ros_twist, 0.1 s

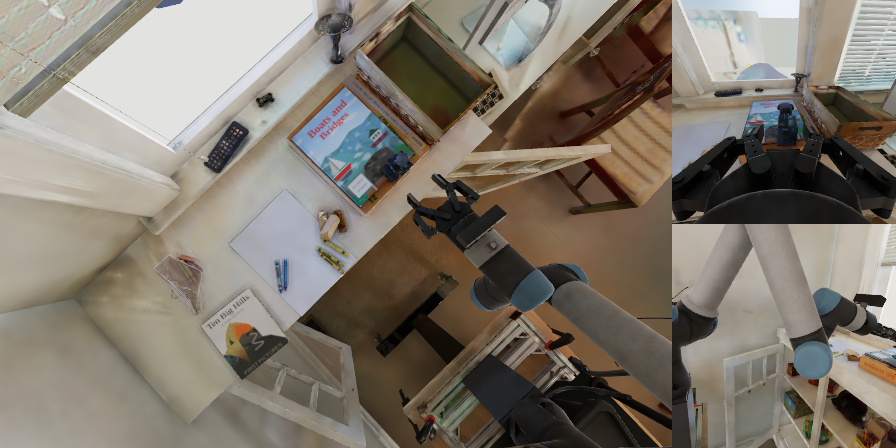R 668 -164 566, 94 -8 -34, -9 -100 0, 62. Camera 714 58 1227, 5 -4 -100, -68 -73 0

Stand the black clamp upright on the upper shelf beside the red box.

twist: {linear: {x: 0.011, y: 0.001, z: 0.000}, angular: {x: 0.00, y: 0.00, z: 0.00}}
gripper: {position: 0.062}
